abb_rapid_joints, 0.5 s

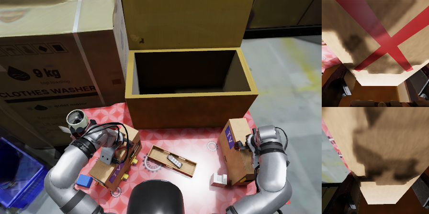R joints -121 -77 127 33 -84 -63 -33, 303 -327 164, 25 3 -97, -8 100 1, 72. L joints -135 65 -129 4 56 -53 1, 326 154 158, 33 -17 -93, 46 89 0, 72. Camera 3 0 899, 55 1 -83, 0 -100 0
T_ROB_R: MoveAbsJ [-121.1,-77.1,127.4,33.0,-83.6,-63.3,-33.3], vmax, fine, tool0;
T_ROB_R: g_MoveTo 72.1;
T_ROB_L: MoveAbsJ [-135.4,65.3,-129.0,4.2,55.6,-52.6,1.3], vmax, fine, tool0;
T_ROB_L: g_MoveTo 72.0;

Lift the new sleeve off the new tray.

T_ROB_R: MoveAbsJ [-120.9,-77.4,127.6,32.4,-83.7,-63.2,-32.8], vmax, fine, tool0;
T_ROB_R: g_MoveTo 79.8;
T_ROB_L: g_MoveTo 31.1;
